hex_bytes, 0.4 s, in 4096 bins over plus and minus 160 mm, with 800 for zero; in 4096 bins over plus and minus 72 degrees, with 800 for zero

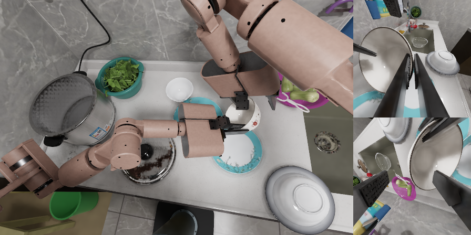R 163 451 229, 48 87 -9, -82 48 31, 81. L 125 490 170, 92 39 9, 11 -4 -99, 6. Camera 684, -13 91 41, 99 14 0

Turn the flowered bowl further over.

800800800800800800000764B7A7AA6B28DC341FFF
